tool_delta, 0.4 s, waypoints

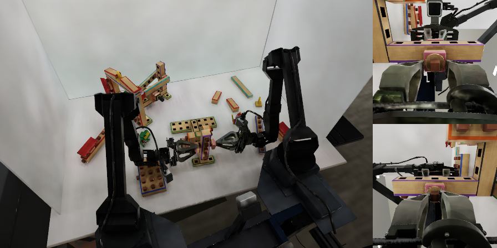R 122 700 495, -99 0 -16, 0 100 0, 12. L 26 701 467, 98 -1 18, 0 -100 -1, 30. Camera 828, -1 76 65, 100 1 0

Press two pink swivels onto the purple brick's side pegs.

R503501500500500502488 L506503502500500500470
